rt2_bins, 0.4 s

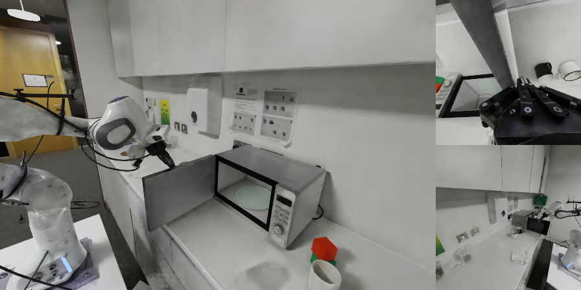R 418 -158 235, 52 -5 -85, 12 99 2, 0. Camera 97 -789 571, 64 71 -31, 75 -66 3

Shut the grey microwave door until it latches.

0 127 90 128 129 128 127 254
